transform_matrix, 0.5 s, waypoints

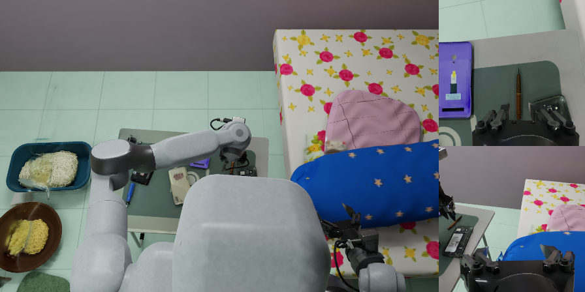R 295 -329 208, 78 20 -59, 26 -96 2, 88. L 492 -35 40, 15 -2 -99, -12 -99 1, 32. Camera -39 -3 1274, 44 2 -90, 6 -100 1
right matrix: 0.567 0.261 0.781 0.295 0.173 -0.965 0.197 -0.329 0.806 0.023 -0.592 0.208; gripper: 0.088
left matrix: 0.982 -0.117 0.146 0.492 -0.115 -0.993 -0.025 -0.035 0.148 0.008 -0.989 0.040; gripper: 0.032

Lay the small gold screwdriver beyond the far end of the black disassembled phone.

left matrix: 0.981 -0.117 0.152 0.497 -0.116 -0.993 -0.012 -0.033 0.153 -0.006 -0.988 0.038
